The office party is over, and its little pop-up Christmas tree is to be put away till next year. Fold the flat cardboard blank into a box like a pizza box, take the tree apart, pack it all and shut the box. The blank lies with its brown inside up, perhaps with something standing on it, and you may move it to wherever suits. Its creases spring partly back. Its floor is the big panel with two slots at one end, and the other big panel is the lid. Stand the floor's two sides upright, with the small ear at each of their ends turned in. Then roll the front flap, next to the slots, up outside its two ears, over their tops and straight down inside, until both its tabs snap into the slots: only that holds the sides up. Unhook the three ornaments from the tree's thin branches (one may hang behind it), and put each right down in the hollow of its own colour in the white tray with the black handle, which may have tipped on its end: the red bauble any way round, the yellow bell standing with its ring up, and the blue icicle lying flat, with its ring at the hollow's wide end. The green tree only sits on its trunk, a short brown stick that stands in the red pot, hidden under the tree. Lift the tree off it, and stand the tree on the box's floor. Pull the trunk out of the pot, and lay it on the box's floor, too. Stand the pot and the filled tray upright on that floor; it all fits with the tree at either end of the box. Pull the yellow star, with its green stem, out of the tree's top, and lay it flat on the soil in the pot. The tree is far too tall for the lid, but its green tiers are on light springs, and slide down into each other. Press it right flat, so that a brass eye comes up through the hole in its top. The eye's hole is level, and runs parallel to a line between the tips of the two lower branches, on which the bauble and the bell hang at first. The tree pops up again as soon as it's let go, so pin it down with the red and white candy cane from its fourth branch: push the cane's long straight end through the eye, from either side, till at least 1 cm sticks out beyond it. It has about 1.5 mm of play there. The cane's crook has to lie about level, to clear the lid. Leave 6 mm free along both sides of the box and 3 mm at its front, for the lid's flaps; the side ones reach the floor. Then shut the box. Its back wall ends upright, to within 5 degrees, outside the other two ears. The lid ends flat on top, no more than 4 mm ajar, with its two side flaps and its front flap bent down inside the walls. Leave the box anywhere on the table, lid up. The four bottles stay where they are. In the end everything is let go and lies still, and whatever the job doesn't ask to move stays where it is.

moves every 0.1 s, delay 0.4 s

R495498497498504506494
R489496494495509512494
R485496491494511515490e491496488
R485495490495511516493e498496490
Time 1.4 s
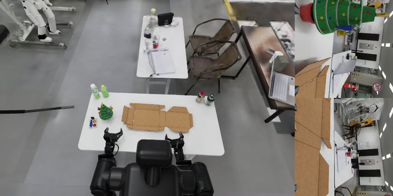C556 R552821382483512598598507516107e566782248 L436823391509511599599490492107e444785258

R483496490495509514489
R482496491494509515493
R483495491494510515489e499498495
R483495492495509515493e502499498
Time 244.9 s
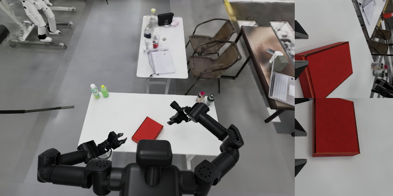C556 R544801393446584509551524583040e617732323 L459810363563550560569500427039e376724289

hold
hold
hold
hold
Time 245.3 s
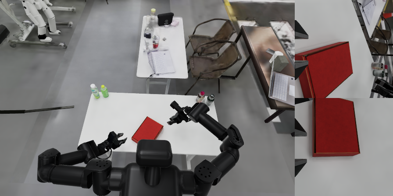C556 R544801393446584509551524583040e617732323 L459810363563550560569500427039e376724289

hold
hold
hold
hold
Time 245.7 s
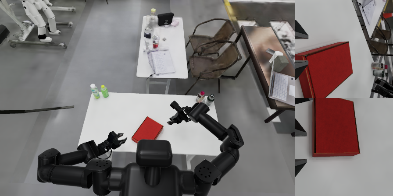C556 R544801393446584509551524583040e617732323 L459810363563550560569500427039e376724289

done
